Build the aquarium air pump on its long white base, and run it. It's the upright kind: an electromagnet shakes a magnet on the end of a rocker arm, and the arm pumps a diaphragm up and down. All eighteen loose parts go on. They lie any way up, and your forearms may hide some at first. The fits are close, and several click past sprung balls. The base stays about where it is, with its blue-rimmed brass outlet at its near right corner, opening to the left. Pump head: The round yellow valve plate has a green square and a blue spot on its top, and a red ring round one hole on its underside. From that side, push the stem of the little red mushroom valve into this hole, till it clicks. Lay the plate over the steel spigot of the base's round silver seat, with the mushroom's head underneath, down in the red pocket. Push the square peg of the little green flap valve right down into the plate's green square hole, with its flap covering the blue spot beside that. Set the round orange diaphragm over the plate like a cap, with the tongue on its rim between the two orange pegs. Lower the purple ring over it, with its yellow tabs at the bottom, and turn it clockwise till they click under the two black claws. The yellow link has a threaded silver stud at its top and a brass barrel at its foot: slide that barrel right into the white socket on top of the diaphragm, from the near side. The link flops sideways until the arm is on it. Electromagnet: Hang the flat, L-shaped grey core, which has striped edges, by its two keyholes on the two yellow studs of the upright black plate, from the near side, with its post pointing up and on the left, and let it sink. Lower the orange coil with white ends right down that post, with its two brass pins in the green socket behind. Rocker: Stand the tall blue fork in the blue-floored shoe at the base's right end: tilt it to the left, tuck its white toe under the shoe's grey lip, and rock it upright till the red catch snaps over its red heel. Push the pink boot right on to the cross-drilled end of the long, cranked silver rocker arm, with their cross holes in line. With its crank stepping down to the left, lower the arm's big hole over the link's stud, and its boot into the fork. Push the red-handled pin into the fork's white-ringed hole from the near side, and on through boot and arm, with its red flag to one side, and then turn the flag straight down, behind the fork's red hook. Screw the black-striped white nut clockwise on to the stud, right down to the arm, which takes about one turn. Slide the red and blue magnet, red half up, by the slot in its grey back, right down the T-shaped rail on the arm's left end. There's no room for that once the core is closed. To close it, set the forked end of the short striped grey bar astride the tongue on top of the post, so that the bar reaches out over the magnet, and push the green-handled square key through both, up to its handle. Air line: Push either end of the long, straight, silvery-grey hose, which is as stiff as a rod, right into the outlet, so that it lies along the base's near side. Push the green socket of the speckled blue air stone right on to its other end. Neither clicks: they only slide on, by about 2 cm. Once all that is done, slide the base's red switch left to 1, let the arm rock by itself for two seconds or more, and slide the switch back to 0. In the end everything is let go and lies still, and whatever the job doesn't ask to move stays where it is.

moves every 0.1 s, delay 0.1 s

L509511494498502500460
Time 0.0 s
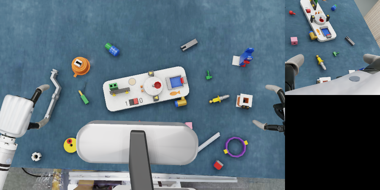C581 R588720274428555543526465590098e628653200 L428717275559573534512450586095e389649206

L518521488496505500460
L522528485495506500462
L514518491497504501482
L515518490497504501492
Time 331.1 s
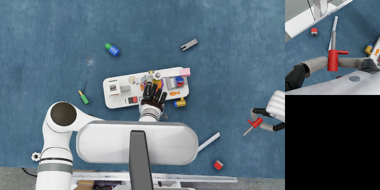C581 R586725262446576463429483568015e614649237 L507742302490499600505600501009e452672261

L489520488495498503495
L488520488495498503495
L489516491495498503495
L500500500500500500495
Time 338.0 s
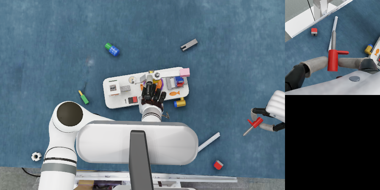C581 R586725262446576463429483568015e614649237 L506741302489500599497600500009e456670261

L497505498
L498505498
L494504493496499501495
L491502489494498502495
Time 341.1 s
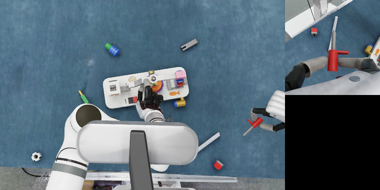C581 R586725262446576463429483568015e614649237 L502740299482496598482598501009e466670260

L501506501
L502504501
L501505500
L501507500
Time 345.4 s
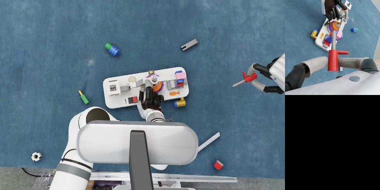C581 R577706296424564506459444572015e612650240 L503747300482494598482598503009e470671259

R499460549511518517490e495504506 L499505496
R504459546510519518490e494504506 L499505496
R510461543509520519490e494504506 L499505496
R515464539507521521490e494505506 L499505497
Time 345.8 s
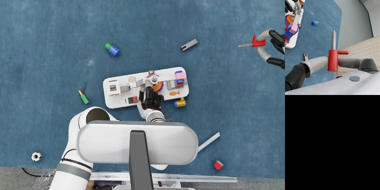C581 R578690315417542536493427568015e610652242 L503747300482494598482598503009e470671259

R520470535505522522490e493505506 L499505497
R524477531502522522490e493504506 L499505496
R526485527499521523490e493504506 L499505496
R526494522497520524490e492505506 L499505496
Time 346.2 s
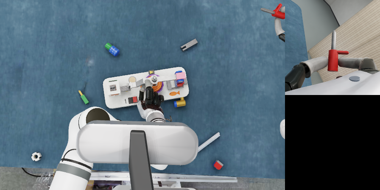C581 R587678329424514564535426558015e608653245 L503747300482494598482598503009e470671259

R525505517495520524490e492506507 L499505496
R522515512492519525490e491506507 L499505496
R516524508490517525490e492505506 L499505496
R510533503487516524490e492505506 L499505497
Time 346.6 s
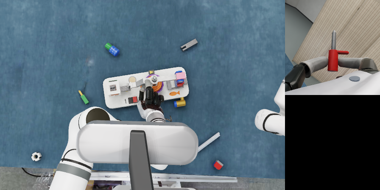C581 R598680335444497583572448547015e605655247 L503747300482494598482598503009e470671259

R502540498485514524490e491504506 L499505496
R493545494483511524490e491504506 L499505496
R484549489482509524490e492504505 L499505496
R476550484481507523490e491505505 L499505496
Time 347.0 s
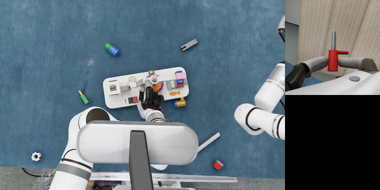C581 R599696333462499592591485538015e602656250 L503747300482494598482598503009e470671259

R467550479480505521490e491504505 L499505496
R460548475479503520490e491504505 L499505496
R454545471479501520490e491504505 L499505496
R451540467479499519490e492504504 L499505496
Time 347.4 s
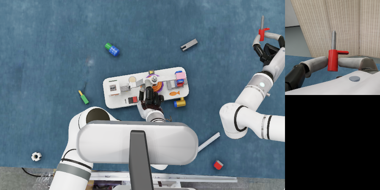C581 R586715325467514593593522530015e598658252 L503747300482494598482598503009e470671259

R448535463480498517490e492504504 L499505496
R447530461481497515490e491504505 L499505496
R447525459481495514490e492503504 L499505496
R450519458482494513490e494503503 L499505496
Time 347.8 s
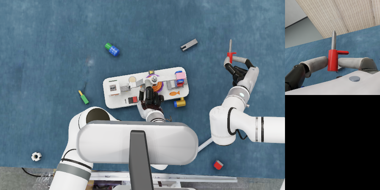C581 R565729311459530586583551522015e595659254 L503747300482494598482598503009e470671259

R453514459484494512490e494503503 L499505496
R457510460485493510490e494502503 L499505496
R461507461486493509490e494502502 L499505496
R466504465488494508490e495502502 L499505496
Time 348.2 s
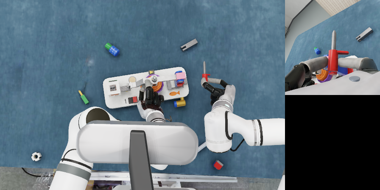C581 R546734294445541573571569515015e593660255 L503747300482494598482598503009e470671259

R470502468490494507490e495502502 L499505496
R475500473492495506490e496502502 L499505496
R481500478493496504490e497502501 L499505496
R486499484495497503490e497501501 L499505496
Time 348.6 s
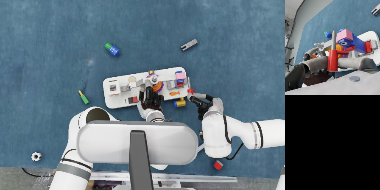C581 R537735284438544565565575511015e592660255 L503747300482494598482598503009e470671259

R491499490497498502490e499501500 L499505496
R496500495e500500500 L499505496
R498500498 L499505496
R499500499 L499505496
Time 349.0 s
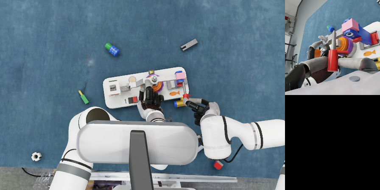C581 R534735281436545562563577510015e591661255 L503747300482494598482598503009e470671259

L499505496
L499505496
L499505496
L499505496
L499505496
L499505496
L499505496
L499505496
L499505496
L499505496
L499505496
R500510500 L499505496
R500518500 L499505496
R501520499 L499505496
R500512500 L499505496
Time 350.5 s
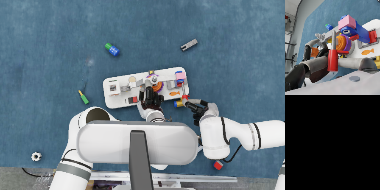C581 R534739281435545562563577510015e591663255 L503747300482494598482598503009e470671259

R500510500 L499505496
R500511501 L499505496
R501511500 L499505496
R501509501501500499490 L499505496
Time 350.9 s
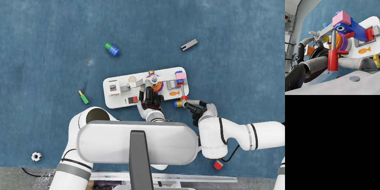C581 R534743281435545561563577510015e591666255 L503747300482494598482598503009e470671259

R501508500 L499505496
R501508500 L499505496
R501509501 L499505496
R500507501 L499505496
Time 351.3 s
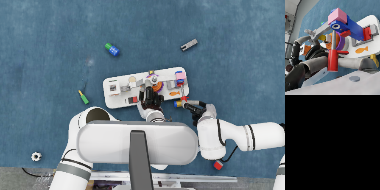C581 R534746281435545562564576511015e591668254 L503747300482494598482598503009e470671259

R500503500 L499505496
L499505496
L499505496
L499505496
L499505496
L499505496
L499505496
L499505496
L499505496
L499505496
L499505496
L499505496
L499505496
R499501502502500498490 L499505496
R498501504504500497490 L499505496
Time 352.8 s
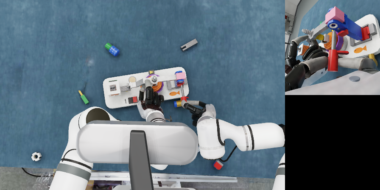C581 R534747281436545562564576511015e590669254 L503747300482494598482598503009e470671259

R497501505503499498490 L499505496
R498500505 L499505496
R498499506 L499505496
R497499507 L499505496
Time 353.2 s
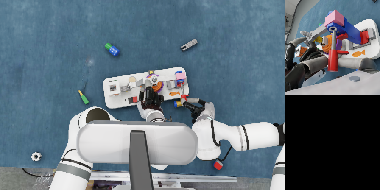C581 R534747283437545563566574513015e588669255 L503747300482494598482598503009e470671259

R498499507 L499505496
R499499507 L499505496
R499499508 L499505496
R499499507 L499505496
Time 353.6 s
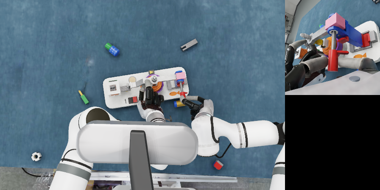C581 R533747285437545563566574514015e588669255 L503747300482494598482598503009e470671259

R500499505 L499505496
R500499502 L499505496
L499505496
L499505496
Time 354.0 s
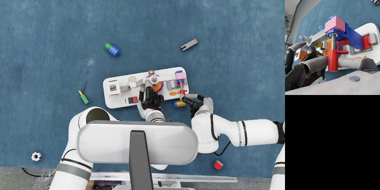C581 R533747287437545563566574513015e588668255 L503747300482494598482598503009e470671259

L499505496
L499505496
L499505496
L499505496
L499505496
L499505496
L499505496
L499505496
L499505496
R499500503 L499505496
R499500506 L499505496
R499499508 L499505496
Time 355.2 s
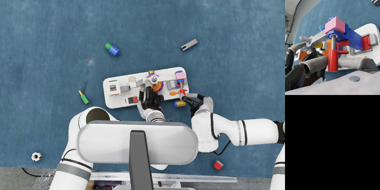C581 R533747287437545563566574513015e587668256 L503747300482494598482598503009e470671259

R499499506 L499505496
R499499504 L499505496
R500499503 L499505496
R500499502 L499505496
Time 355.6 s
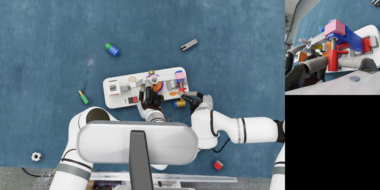C581 R533747289437545563566574513015e587668256 L503747300481494598482598503009e470671259

L499505496
L499505496
L499505496
L499505497
L499505497
L499505496
L499505496
L499505496
L499505496
L499505496
L499505496499500499522
L499505496499500499522
L499505496498500500514
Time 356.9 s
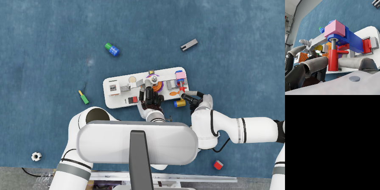C581 R533747289437545563566574513015e587668256 L503748299481495598483599502015e470671259

L500500500500500500505
hold
hold
hold
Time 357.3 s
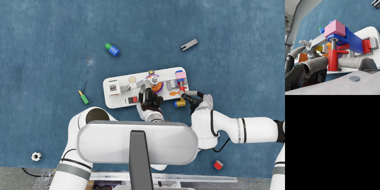C581 R533747289437545563566574513015e587668256 L503748299481495598483598501021e470672259

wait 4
L504501486
L507502471
L507502473
L496485488498501499500
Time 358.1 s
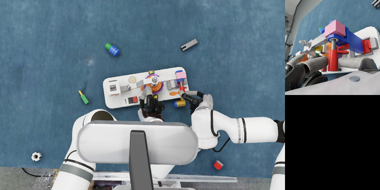C581 R533747289437545563566574513015e587668256 L504749291481496598483599501021e471671259

L487469497498499497500
L478459507498498496500e471467515
L475457512497498496500e463463513
L466461518497497495500
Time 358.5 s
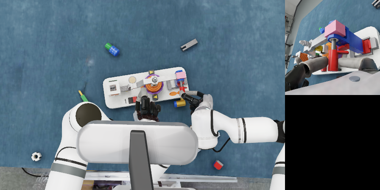C581 R533747289437545563566574513015e587668256 L498737291480500598487599497021e464664261

L459467520497497494500
L458480518498497495500
L463490514499498496500
L466496511499499496500
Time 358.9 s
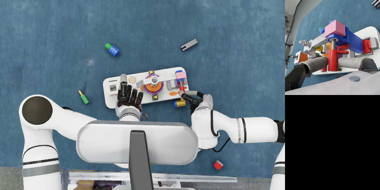C581 R533747289437545563566574513015e587668256 L483727299477505597493600493021e443653263

L478497508499499497500
L477498507
L472499508500499498500
L462499510501498498500
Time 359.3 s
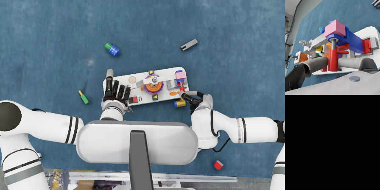C581 R533747289437545563566574513015e587668256 L473726303477507597497600492021e429650259

L476500506
L475500504
L471500505501500499500
L461499506
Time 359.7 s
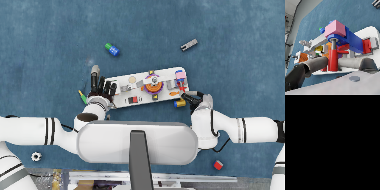C581 R533747289437545563566574513015e587668256 L462726306477507597499600493021e418648253

L476500503
L475500502501499499500
L470500503502500499500
L460499503
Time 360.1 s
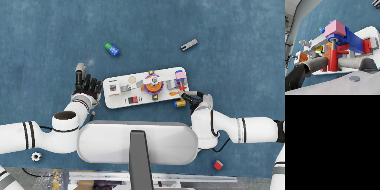C581 R533747289437545563566574513015e587668256 L448726307476505597500600495021e408645245

L475500501
L474499501502499501500
L469500500502501502500
L460500499502500503500
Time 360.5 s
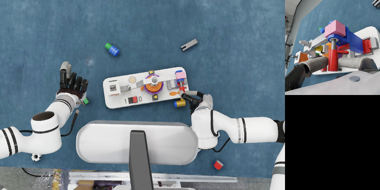C581 R533747289437545563566574513015e587668256 L437726308477503597499600497021e402642237

L474500500
L474500499501500502500
L469500498501501502500
L458500496501500504500
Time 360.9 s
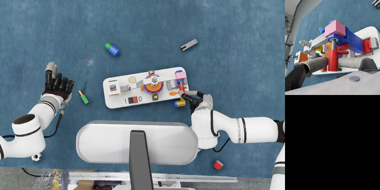C581 R533747289437545563566574513015e587668256 L425726308477501597496600498022e398639230

L474500498
L474500497501500503500
L470500495501501503500
L462500493501500505500
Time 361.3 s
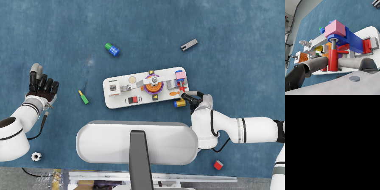C581 R533747289437545563566574513015e587668256 L416726307479499598493600500022e396637224

L474500495501500503500
L480499496500501503500
L481499496500501503500
L479498496500500503500
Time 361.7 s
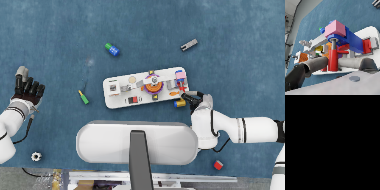C581 R533747289437545563566574513015e587668256 L405726305480497598488599501022e395634220

L484499496500501502500
L487499497
L489499497500500502500
L490499498
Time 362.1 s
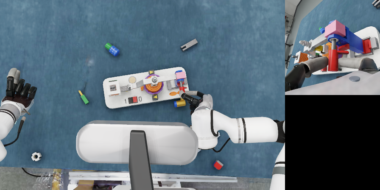C581 R533747289437545563566574513015e587668256 L400726303481497598486599501022e395632218

L490499499500500502500
L490499498
L491499498500501502500
L493499499
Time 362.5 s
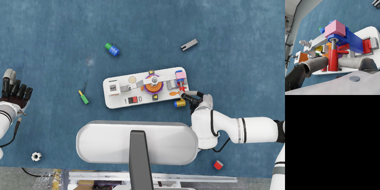C581 R533747289437545563566574513015e587668256 L397726303481496598484599501022e395632217

L496499500
L498499501
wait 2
R499500504501500493490
R499500507503500487490
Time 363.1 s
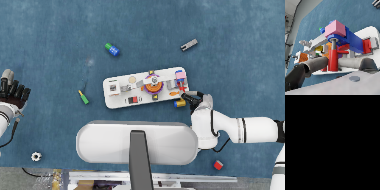C581 R533747290438547563568572514015e584667257 L396726303482496598483599501022e395631217

R498500508503500485490
R498500508503500485490
R499500506502501490490
R499500506502501490490
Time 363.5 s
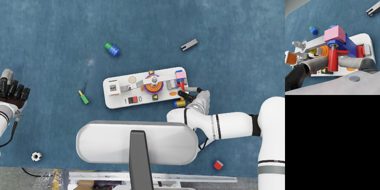C581 R532747292448556565581557516015e570667260 L396725303482496598483599501022e395631217

R499500508502500488490
R499500506502500490490
R499500505502501496490
R499500504
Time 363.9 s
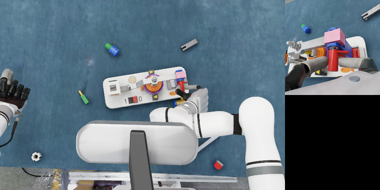C581 R532747293455561565587547516015e562667260 L396725303482496598483599501022e395631217

R499500503
R500500502
R500500502
R499500502
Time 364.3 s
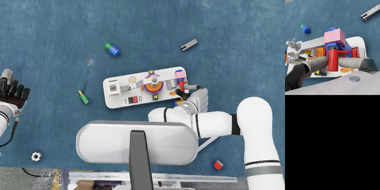C581 R532747293456561566587546516015e561667260 L396725303482496598483599501022e395631217

R499500502
R499500502
R499500502
R500500502
R500500502
R499500502
R499500502
R499500502
R499500502
R499500502
R499500502
R500500502502497502490
R501500502504494503490
R500500502503497509490
R499501502502501514490
